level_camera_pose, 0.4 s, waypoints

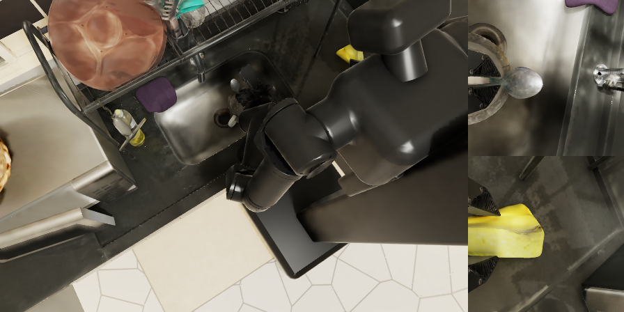R 484 1160 678, -27 75 60, 96 20 18, 49. L 25 1199 554, -41 81 42, 72 0 69, 10. Camera 1216, 0 97 25, 100 0 0
R621790420473575560596520518049 L506800389459581542572500569010

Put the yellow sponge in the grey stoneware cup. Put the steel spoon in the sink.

R621788419473575560596520518007 L506795388459581542572500569000
